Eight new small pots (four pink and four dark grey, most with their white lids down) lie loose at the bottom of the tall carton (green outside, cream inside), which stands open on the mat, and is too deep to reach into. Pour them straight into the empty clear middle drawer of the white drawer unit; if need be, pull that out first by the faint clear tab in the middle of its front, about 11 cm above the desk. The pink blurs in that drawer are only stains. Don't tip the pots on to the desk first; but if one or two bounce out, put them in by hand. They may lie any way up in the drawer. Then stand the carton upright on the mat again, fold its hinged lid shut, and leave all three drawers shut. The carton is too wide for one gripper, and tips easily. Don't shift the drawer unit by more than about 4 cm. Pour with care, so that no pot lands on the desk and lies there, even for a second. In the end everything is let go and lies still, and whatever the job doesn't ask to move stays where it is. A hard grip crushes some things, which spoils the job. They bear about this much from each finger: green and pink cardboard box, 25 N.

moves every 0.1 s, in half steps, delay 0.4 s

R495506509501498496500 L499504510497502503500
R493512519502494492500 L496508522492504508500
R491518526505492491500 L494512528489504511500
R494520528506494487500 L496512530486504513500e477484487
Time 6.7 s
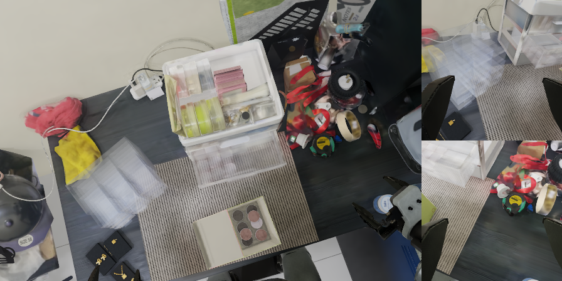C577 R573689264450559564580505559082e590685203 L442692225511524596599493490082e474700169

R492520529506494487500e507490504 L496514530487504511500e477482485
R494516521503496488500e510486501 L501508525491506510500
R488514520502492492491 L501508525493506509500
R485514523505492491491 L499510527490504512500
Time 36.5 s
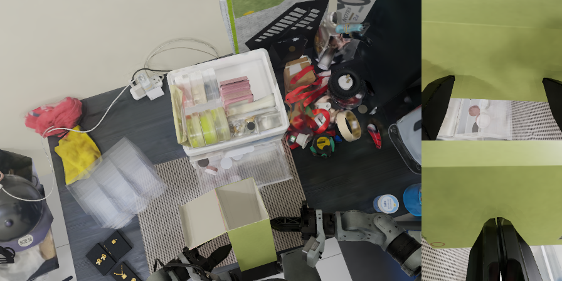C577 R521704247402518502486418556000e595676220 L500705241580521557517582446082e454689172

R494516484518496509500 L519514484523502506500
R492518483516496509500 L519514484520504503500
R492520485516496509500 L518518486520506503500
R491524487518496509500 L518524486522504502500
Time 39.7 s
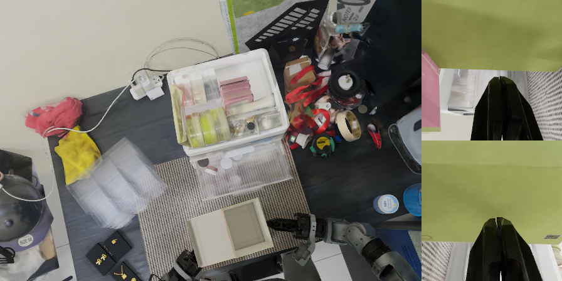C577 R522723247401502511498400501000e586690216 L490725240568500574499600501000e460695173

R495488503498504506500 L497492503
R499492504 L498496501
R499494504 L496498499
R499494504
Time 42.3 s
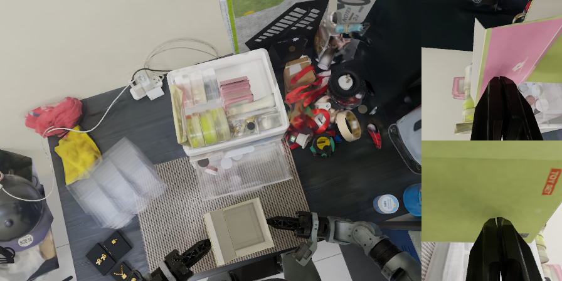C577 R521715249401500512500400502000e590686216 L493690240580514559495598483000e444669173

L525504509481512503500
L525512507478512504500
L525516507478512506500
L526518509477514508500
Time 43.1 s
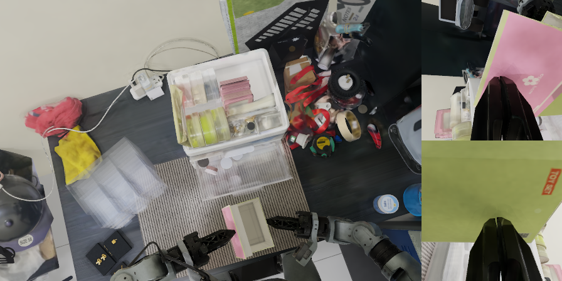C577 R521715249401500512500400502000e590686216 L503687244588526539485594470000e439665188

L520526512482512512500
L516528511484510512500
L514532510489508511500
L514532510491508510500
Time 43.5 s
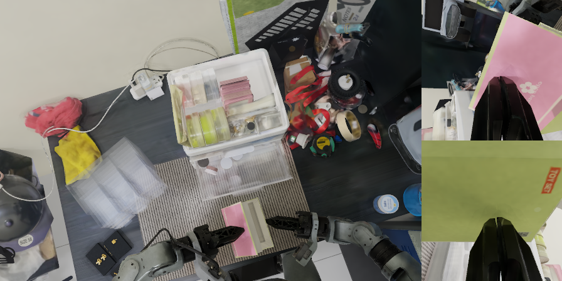C577 R521715249401500512500400502000e590686216 L508690244590535526477589461000e440673196

L513534512493508510500
L511532513495508511500
L507532512497504510500
L506534510500502508500
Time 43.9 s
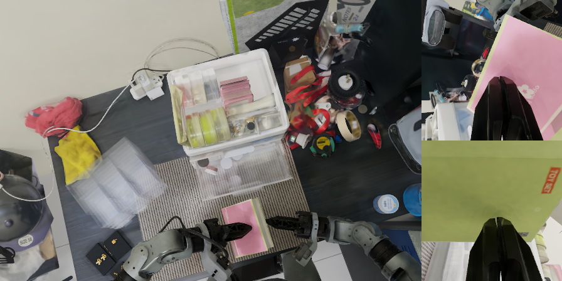C577 R521715249401500512500400502000e590686216 L512694245590541516470584456000e441677202

L502530509502502507500
L500528506
L498516508
L498506506
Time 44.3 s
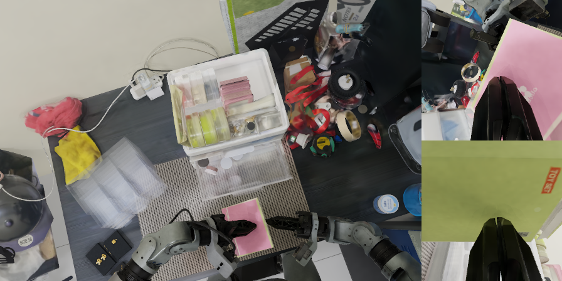C577 R521715249401500512500400502000e590686216 L514699246589544510465581453000e444681206

L488492505
L478478504
L470462504
L469448506e488476490
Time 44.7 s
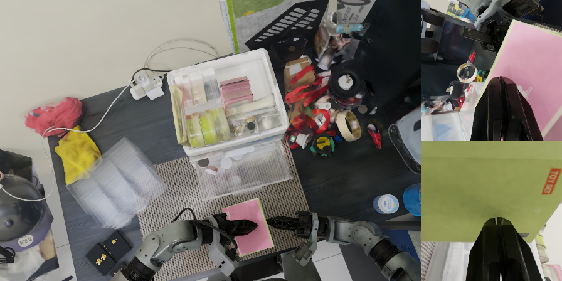C577 R521715249401500512500400502000e590686216 L515703246589545509463581453000e445682207

L474456503e490484491
L479468502
L479480502
L481484503
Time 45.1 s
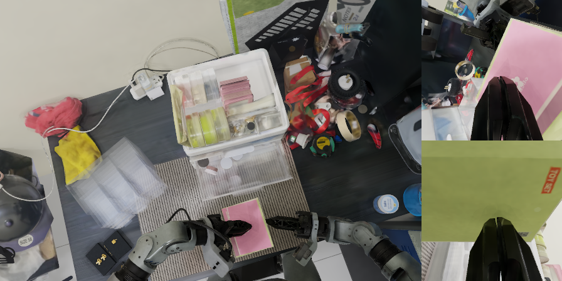C577 R521715249401500512500400502000e590686216 L511700245588548509462579452000e443679205

L482486503
L484488506
L484488504
L484490506
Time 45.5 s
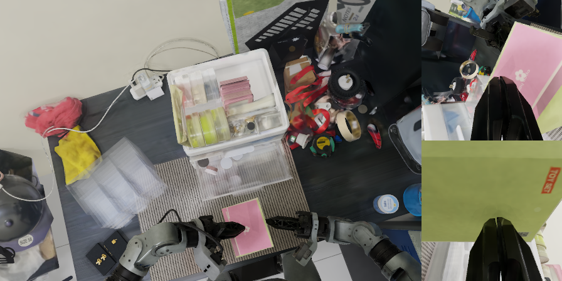C577 R521715249401500512500400502000e590686216 L508696245588547508462580453000e442677203

L486490506
L488490507
L486490505
L486490505
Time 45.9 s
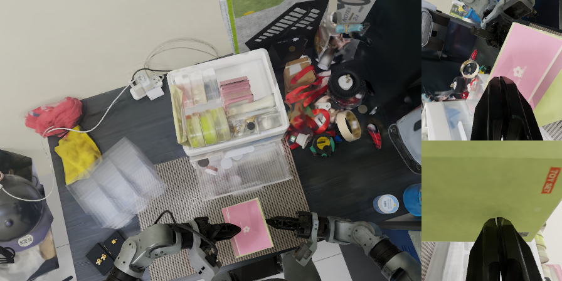C577 R521715249401500512500400502000e590686216 L506695244588547508462580453000e441675202

L486490506
L486490506
L486492506
L486492506
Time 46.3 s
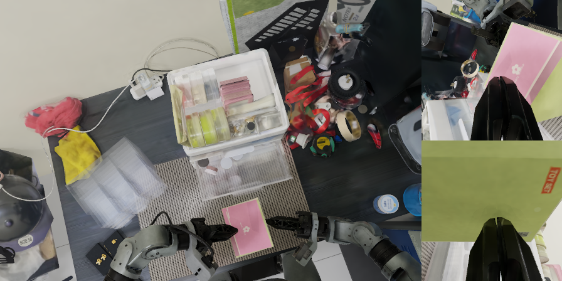C577 R521715249401500512500400502000e590686216 L504694243588547508462580453000e440674201

L486490506
L488490507
L490492506
L494494507
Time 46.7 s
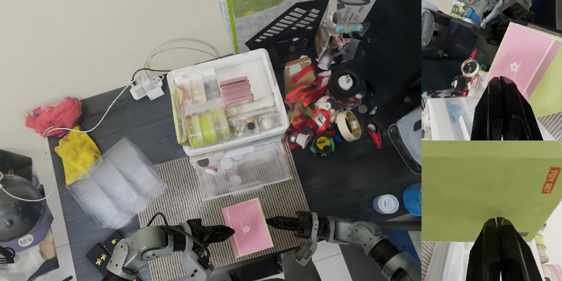C577 R521715249401500512500400502000e590686216 L502693243588546508462580453000e440673200

L493496509
L495496509
L495496509
L498496508
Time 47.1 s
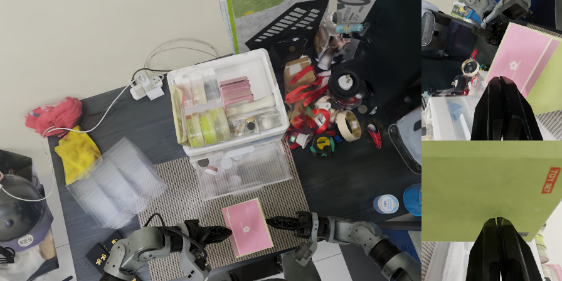C577 R521715249401500512500400502000e590686216 L501692243588546508462580453000e440672200

L499496504
hold
hold
hold
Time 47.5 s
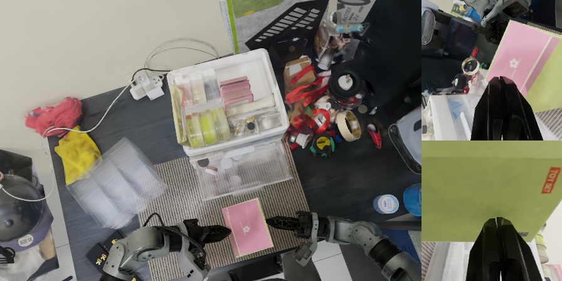C577 R521715249401500512500400502000e590686216 L501692243588547509462580453000e440672200

R510502509493504496500
R518504517484510491500
R524506525478516488500
R522508527475520487500
R519508528472520488500
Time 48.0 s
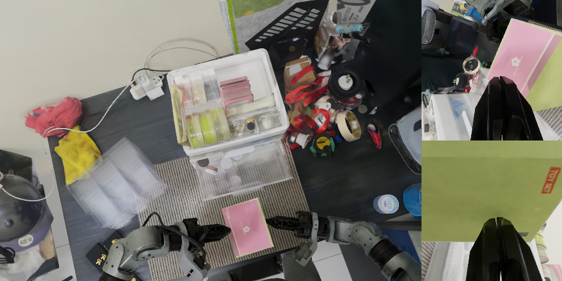C577 R521715249401500512500400502000e590686216 L500692244588547509462580454000e440672200

R513504522479516492500
R508508523478516490500
R506510524472518488500
R508512531467522485500
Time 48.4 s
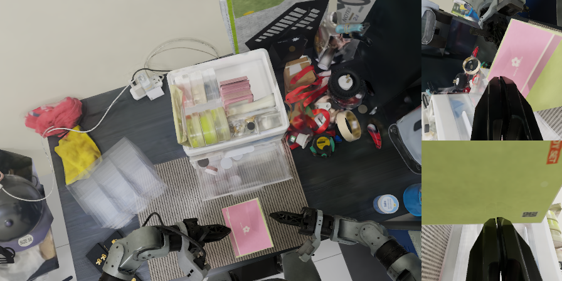C577 R524716253403510521493401515000e591684215 L501692244588547509462580454000e440672200

R510512532464524486500
R511512534466524487500
R511512534466524487500
R511508522478516490500
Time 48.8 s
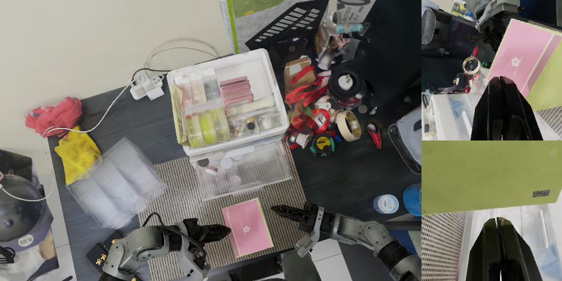C577 R525718257406520529489405530000e592683215 L501692244588547509462580454000e440672200

R508508523478516490500
R510510525473518486500
R504508532478514490500
R499502535489508495500
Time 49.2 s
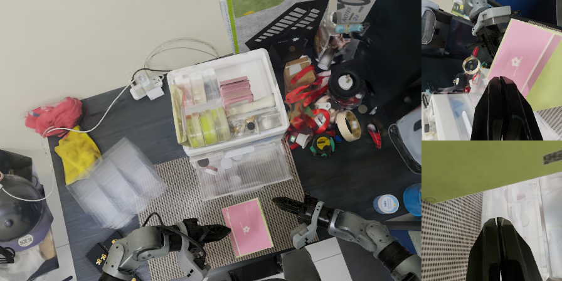C577 R527721262413534535487415550000e593683215 L500692244588547509462580454000e440672200

R497502534
R500506529
R499506525498504499500
R501502527
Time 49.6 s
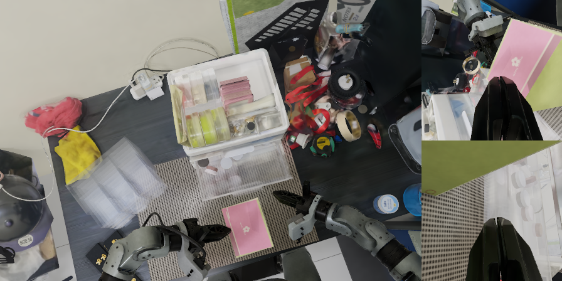C577 R527722267418544537487422562000e592683216 L500692244588547509462580454000e440672200

R501502525
R501500525
R502500523
R502500523
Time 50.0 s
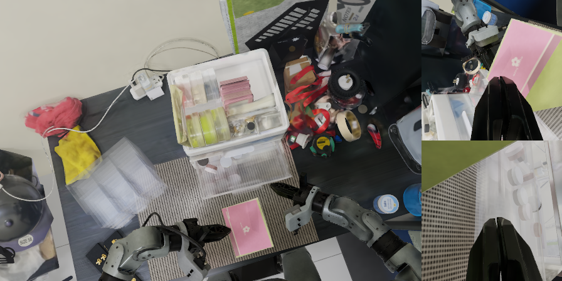C577 R526722271418544537487423563000e591684220 L500692244588547509462580454000e440672200

R502500521
R502500521
R503500519
R503500519
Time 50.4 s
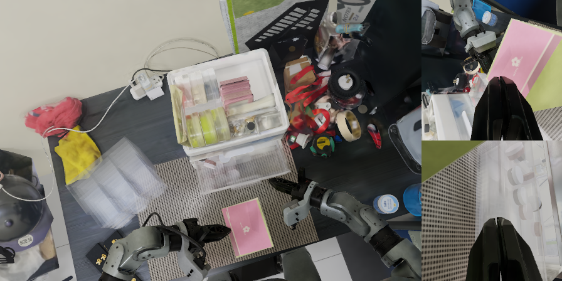C577 R525722273418544537487424563000e590685222 L500692244588547509462580454000e440672200

R503500519
R501498519
R502498517
R502498517
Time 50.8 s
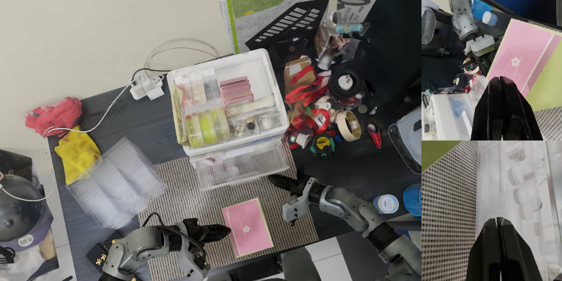C577 R525722275418544537487424563000e589685224 L500692244588547509462580454000e440672200

R502498517
R503498519
R502498517502504501500
R501496519
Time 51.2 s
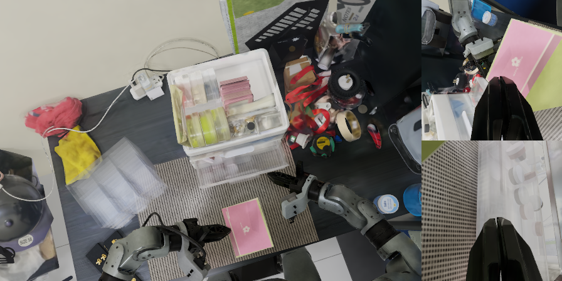C577 R524722277419545537487424563000e588686225 L500692244588547509462580454000e440672200

R501496519
R503496519
R504496516
R505496514
